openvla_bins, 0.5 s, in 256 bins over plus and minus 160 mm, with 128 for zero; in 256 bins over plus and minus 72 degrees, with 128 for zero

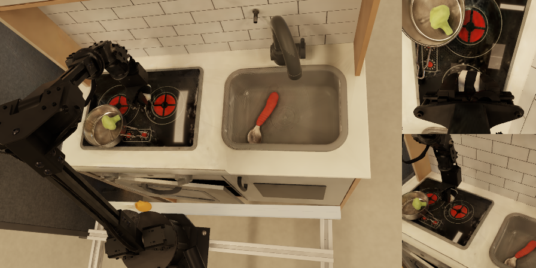R -126 -88 774, 27 32 91, -2 -94 34, 30. Camera 767, -27 -31 -91

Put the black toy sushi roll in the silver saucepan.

122 133 123 125 126 123 0
